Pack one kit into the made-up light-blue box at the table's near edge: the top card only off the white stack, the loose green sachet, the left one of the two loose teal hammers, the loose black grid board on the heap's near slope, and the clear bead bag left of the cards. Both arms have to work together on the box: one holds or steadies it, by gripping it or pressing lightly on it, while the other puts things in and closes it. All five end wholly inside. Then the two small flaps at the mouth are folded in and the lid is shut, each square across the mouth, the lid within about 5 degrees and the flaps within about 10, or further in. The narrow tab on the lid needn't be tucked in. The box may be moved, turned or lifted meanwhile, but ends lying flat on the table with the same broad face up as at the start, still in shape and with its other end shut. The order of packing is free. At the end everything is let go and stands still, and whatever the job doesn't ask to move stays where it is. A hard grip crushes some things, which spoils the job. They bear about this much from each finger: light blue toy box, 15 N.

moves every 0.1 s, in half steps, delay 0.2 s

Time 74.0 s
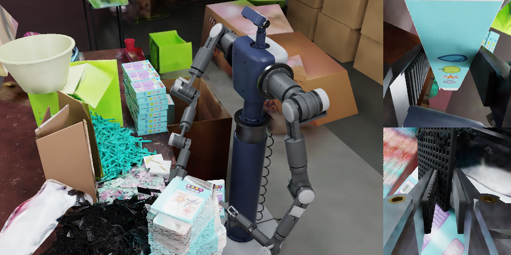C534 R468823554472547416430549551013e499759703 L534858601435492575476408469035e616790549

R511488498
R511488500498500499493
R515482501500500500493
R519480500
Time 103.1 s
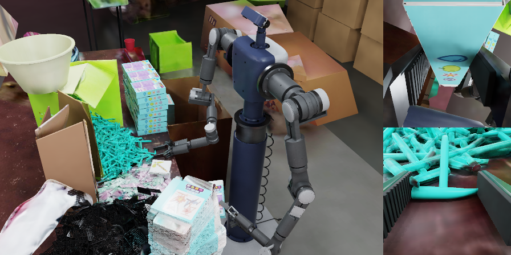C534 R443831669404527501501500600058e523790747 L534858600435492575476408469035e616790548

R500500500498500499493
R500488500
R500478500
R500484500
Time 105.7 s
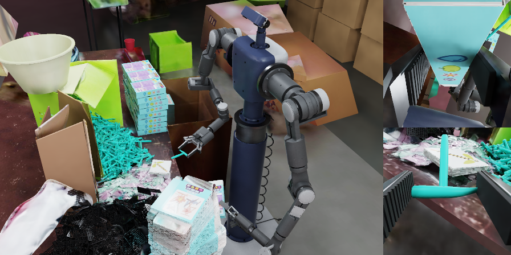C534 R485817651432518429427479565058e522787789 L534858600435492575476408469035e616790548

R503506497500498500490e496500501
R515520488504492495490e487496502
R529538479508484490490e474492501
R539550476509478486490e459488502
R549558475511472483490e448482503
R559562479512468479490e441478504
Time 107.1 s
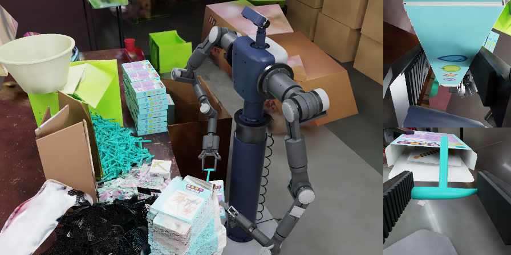C534 R521844646493550414402512515058e495774790 L534858600435492575476408469035e616790548

R513494511500492487490e473478503
R504496506500496494490e484486503
Re494494500
hold
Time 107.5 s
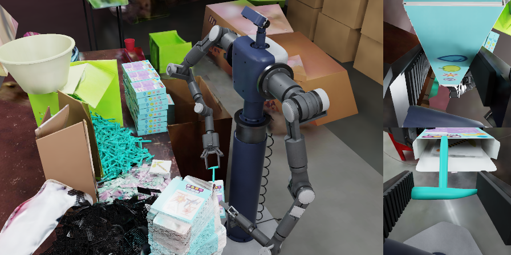C534 R526843649505551414403524508058e488769791 L534858600435492575476408469035e616790548

hold
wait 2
R499506491507498498490
R499514480513496498490
R496510471513494500490
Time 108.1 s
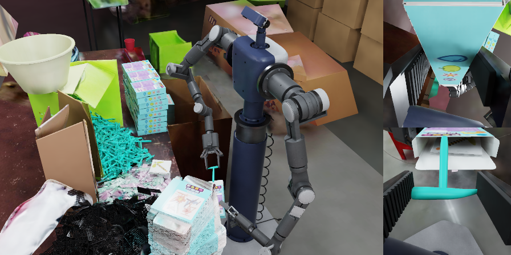C534 R526844650506553415403524509058e486768790 L534858600435492575476408469035e616790548

R498504476508496501490
R498502476
R499504474
R499506472
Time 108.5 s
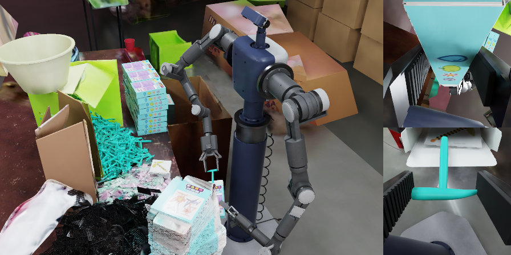C534 R525847646508560420403524508058e478765779 L534858600435492575476408469035e616790548

R500504483
R500504483
R498506476
R497504471
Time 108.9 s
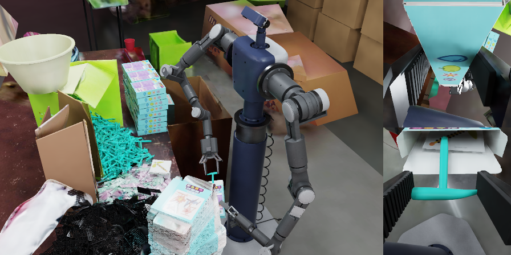C534 R524848642508560420403524508058e478766774 L534858600435492575476408469035e616790548

R497504471
R500504470
R499506472
R499506472
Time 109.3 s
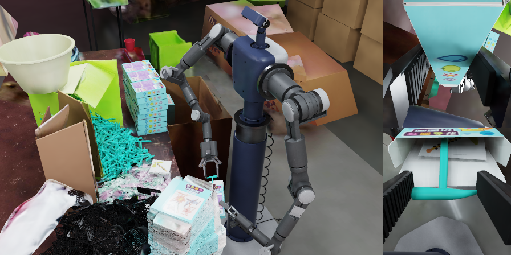C534 R524850637508560420403524509058e478766769 L534858600435492575476408469035e616790548

R499506472
R499506472
R499508472
R499508472
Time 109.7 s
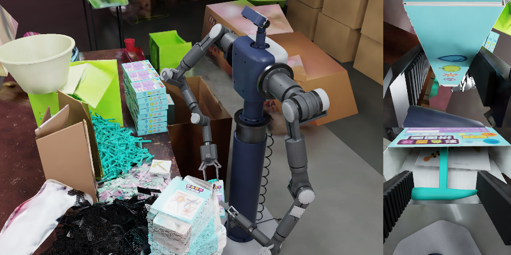C534 R523851631508560420403524509058e478767764 L534858600435492575476408469035e616790548

R502506471
R500506470
R499508472
R502506477
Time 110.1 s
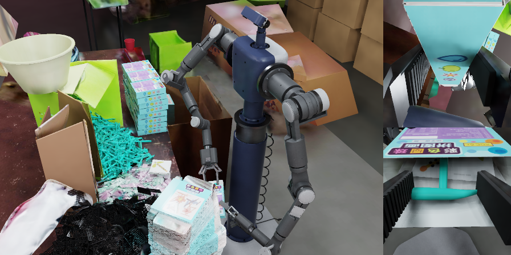C534 R523853625508560420403524509058e479768758 L534858600435492575476408469035e616790548

R502504484
R501500492500500500516
R501498498500500500516
R501500498500500500513
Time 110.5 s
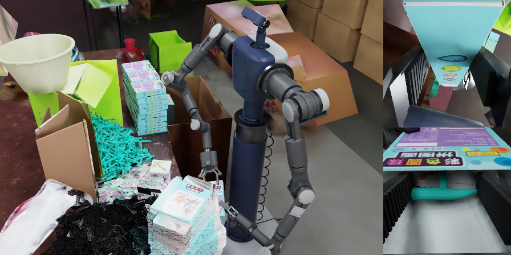C534 R523854621508560420403524508059e480768754 L534858600435492575475408469035e616790548

hold
hold
hold
hold
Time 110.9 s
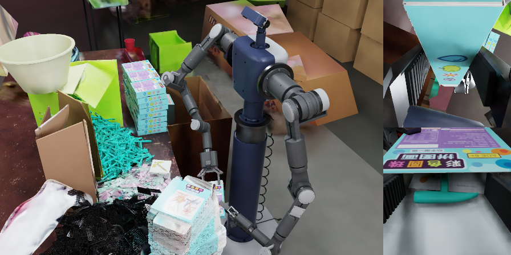C534 R523854621508560420403524508071e480768754 L534858600435492575475408469035e616790548

R500496511
R500492519
R501492520
R500496519
R501496515
R505490515
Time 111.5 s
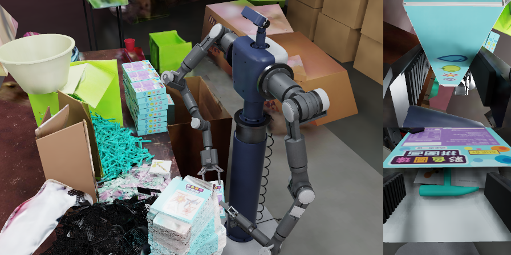C534 R524853623508560420403524508071e479768756 L534858600435492575475408469035e616790548

R511486517
R510488512
R504482506
R501476503
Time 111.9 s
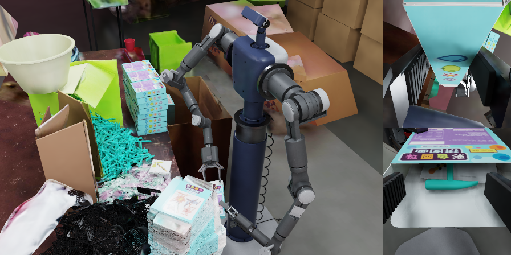C534 R525850627508560420403524508071e478767759 L534858600435492575475408469035e616790548

R498474499
R498486499
hold
hold
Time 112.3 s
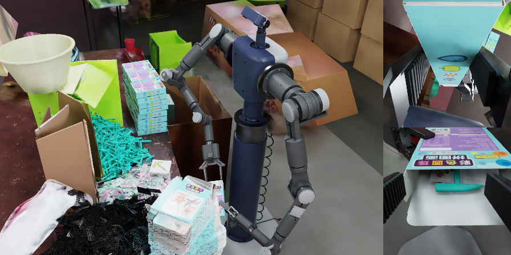C534 R526846627508560420403524508071e478767760 L534858600435492575475408469035e616790548

hold
R509502503487502502500
R521506507473506503500
R529522521472510501500
R531522522473510499500
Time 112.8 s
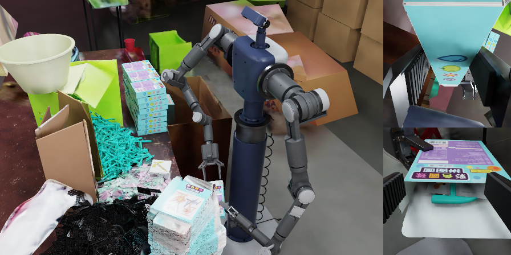C534 R525844626506553415402521506071e483770765 L534858600435492575475408469035e616790548

R519522519487506495500
R511524504
R502518484
R502516482
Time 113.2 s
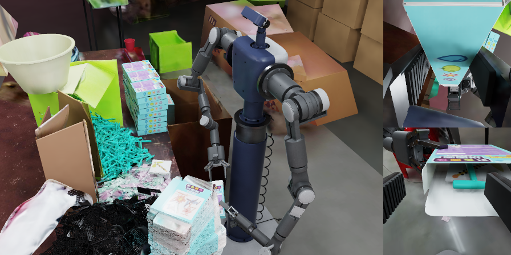C534 R531848629503539408403524507071e506784780 L534858600435492575475408469035e616790548

R493510485
R481508489
R474508489
R475508487
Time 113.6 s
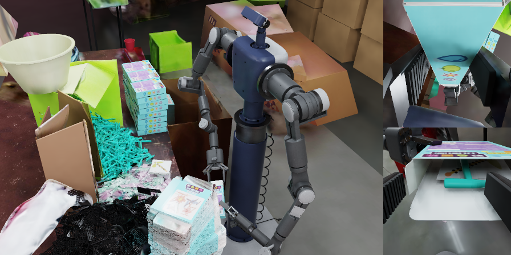C534 R530851626503539408403523507071e506784777 L534858600435492575475408469035e616790548

R478510484
R481510482
R485506484
R490504488
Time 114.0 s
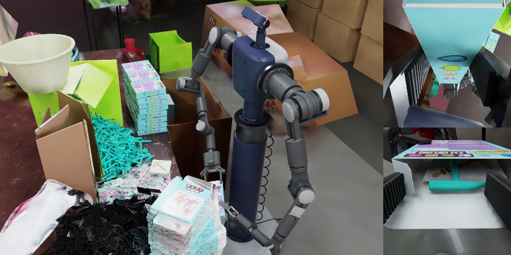C534 R525853624503540408403523507071e505784774 L534858600435492575475408469035e616790548

R495504490
R493500502
R492496512
R489496519
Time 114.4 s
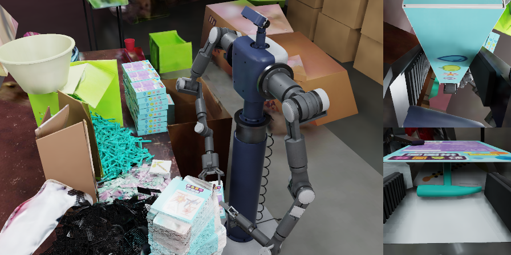C534 R523854621503540408403523507071e504784772 L534858600435492575475408469035e616790548

R487496525
R488496528
R488496528
R486498527
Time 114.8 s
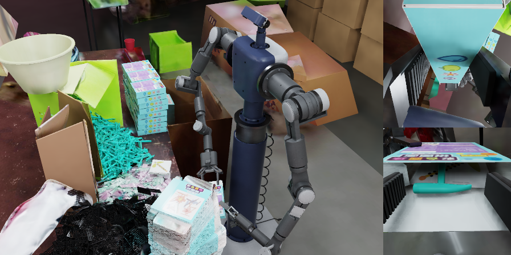C534 R521853625503539408403523507071e502783775 L534858600435492575475408469035e616790548

R486498527
R491498518
R485502507
R476504502
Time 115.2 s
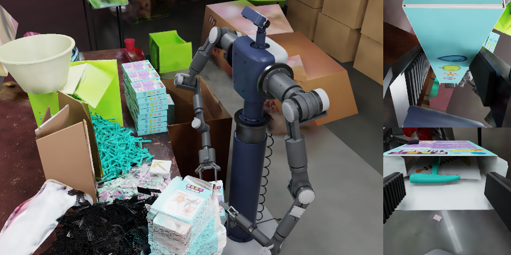C534 R519852630503539408403523507071e501781780 L534858600435492575475408469035e616790548

R471504503
R471508503
R476506502
R486506491
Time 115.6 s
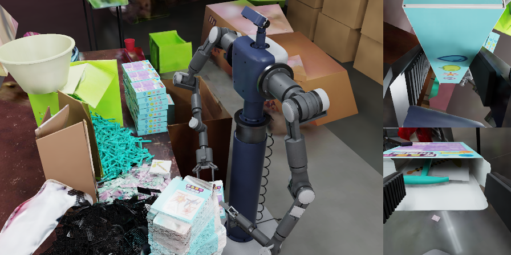C534 R515852631503539408403524507071e499780780 L534858600435492575475408469035e616790548

R493508478
R495510477
R509502480
R521498484
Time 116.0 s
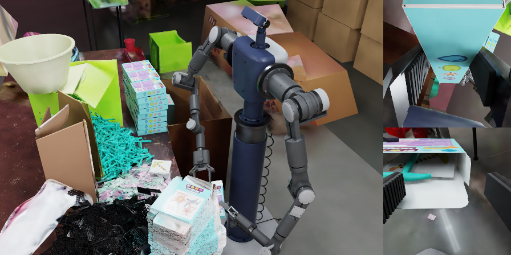C534 R512855629503540408403523507071e498780778 L534858600435492575475408469035e616790548

R527496484
R527498484
R518498492
R515500488
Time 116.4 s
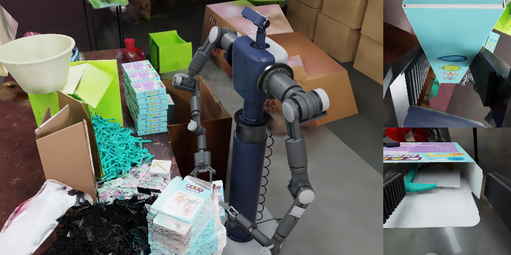C534 R514855625502540408403523508071e499781774 L534858600435492575475408469035e616790548

R518502481
R518500481
R511500487
R508502488
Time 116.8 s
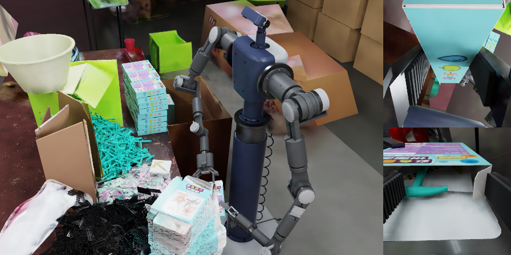C534 R516855623502540408403523508072e501782772 L534858600435492575475408469035e616790548

R508498501
R507494511
R505492521
R503492527
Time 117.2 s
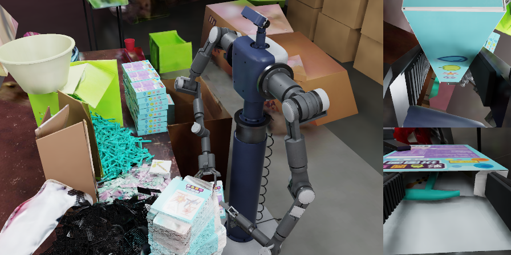C534 R519854621502539408403523508072e502783771 L534858600435492575475408469035e616790548

R503492529
R501494526
R502492524
R503492527
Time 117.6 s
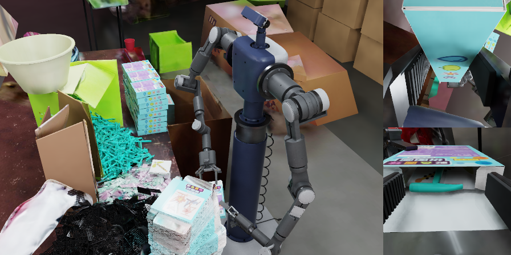C534 R520852625502539408403524507072e501782776 L534858600435492575475408469035e616790548

R504492529
R503494527
R505504523
R505514523
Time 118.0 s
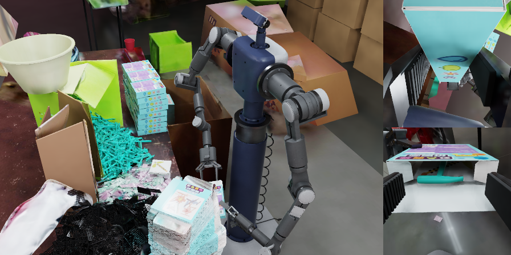C534 R521850631503539408403524507072e501781781 L534858600435492575475408469035e616790548

R503516520
R505520515
R507526511
R507526511
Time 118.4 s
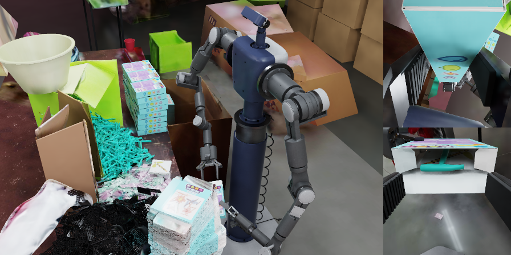C534 R522852635503539408403524507072e504781785 L534858600435492575475408469035e616790548

R506522500
R506522489
R501516479
R500506470
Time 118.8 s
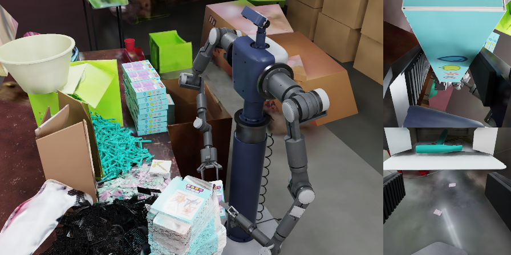C534 R522857637502539408403523507072e508783785 L534858600435492575475408469035e616790548

R501500479
R500490483
R496484482
R493480478
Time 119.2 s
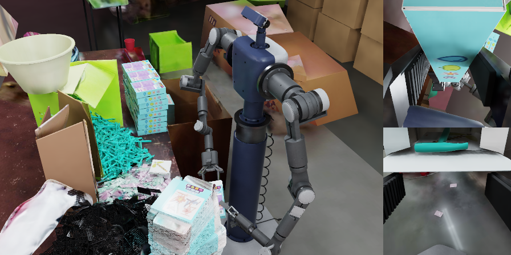C534 R523859633503540408403524508072e509785781 L534858600435492575475408469035e616790548

R497486486
R498488482
R496488475
R495486477
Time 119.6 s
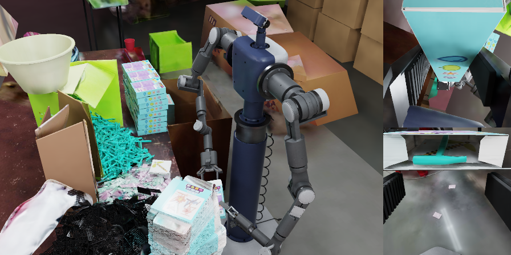C534 R522857630502540408403523508072e506784778 L534858600435492575475408469035e616790548

R498492476
R499498472
R499496480
R500498489
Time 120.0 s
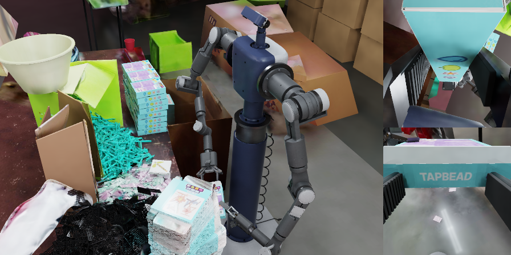C534 R521855624502540408403523508072e503783774 L534858600435492575475408469035e616790548

R500502489
R501500496
R501496504
R499492515
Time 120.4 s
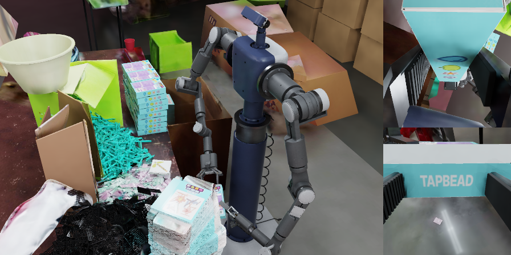C534 R521855622502539408403523507072e503784772 L534858600435492575475408469035e616790548

R499490521
R498490523
R499492521
R500492519
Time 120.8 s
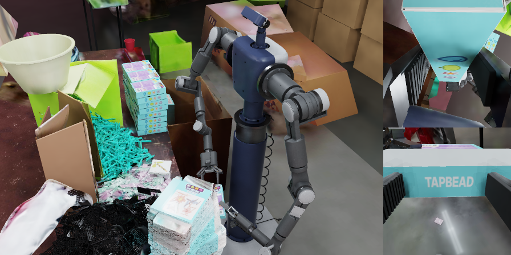C534 R522852624503539408403524507072e502783774 L534858600435492575475408469035e616790548

R498494516
R498496512
R499486510
R499476508
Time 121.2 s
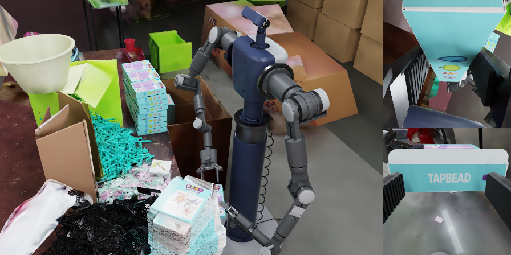C534 R521851627503539408403524507072e501782778 L534858600435492575475408469035e616790548

R500472506
R500474506
R500476506
R499486504
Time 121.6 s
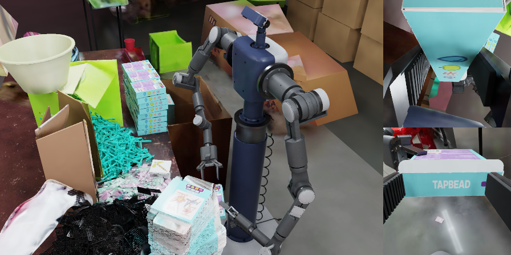C534 R521846629503539408403524507072e498780780 L534858600435492575475408469035e616790548

R499496502
hold
hold
R494514517504502501500e500498511
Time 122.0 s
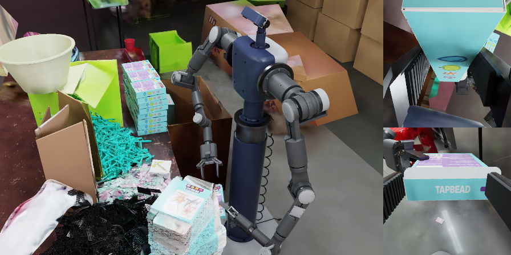C534 R521844630503539408403523507072e496778781 L534858600435492575475408469035e616790548

R479550565513506505500e500490536
R462588624523512508500e499478568
R447606677530516511500e500464594
R442602711531518513500e503452610
R437580722529520513500e506440613
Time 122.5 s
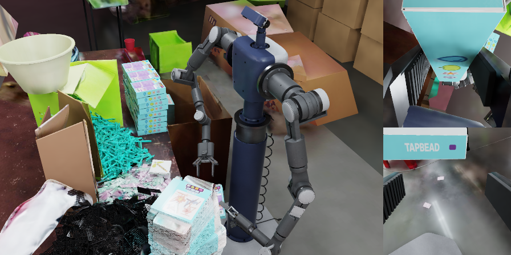C534 R512859653492552415403516518072e496773793 L534858600435492575475408469035e616790548

R445552714525518513500e509434605
R453526689519516513500e508436590
R469508646514512509500e507446568
R483502588507508505500e504464542
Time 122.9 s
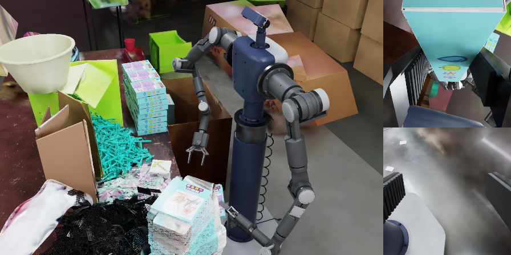C534 R500870691476563426406503533072e497764811 L534858600435492575475408469035e616790548

R494500534e503486516
R501500509
hold
hold
